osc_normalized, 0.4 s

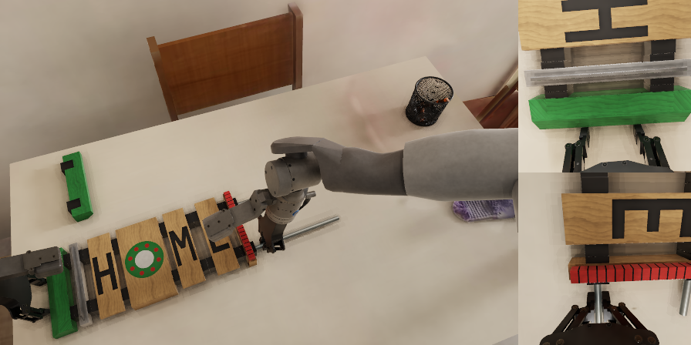R 414 -97 21, 0 18 -98, 100 3 0, 9. L 456 353 18, 4 -25 -97, -100 -3 -3, 55. Camera 121 20 811, 50 -18 -85, -33 -94 0

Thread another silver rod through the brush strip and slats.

[-0.002, 0.002, 0.000, -0.002, -0.015, -0.002, 0.47, 0.000, 0.000, 0.000, 0.000, 0.000, 0.000, -0.54]
